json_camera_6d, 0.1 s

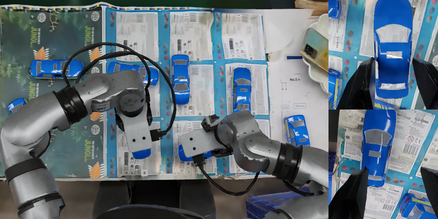R 105 67 792, -18 18 97, -31 -94 12, 59. L -64 38 779, 1 44 90, -97 21 -9, 42. Camera 865, 3 -13 -99
{"right": {"position": [0.105, 0.067, 0.792], "rotation": [-0.933, 0.276, -0.229, -0.308, -0.944, 0.118], "gripper": 0.059}, "left": {"position": [-0.064, 0.038, 0.779], "rotation": [0.229, 0.871, -0.436, -0.973, 0.211, -0.089], "gripper": 0.042}}

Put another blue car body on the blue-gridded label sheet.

{"right": {"position": [0.107, 0.074, 0.790], "rotation": [-0.944, 0.223, -0.242, -0.258, -0.958, 0.124], "gripper": 0.060}, "left": {"position": [-0.059, 0.034, 0.775], "rotation": [0.175, 0.879, -0.444, -0.984, 0.163, -0.066], "gripper": 0.036}}
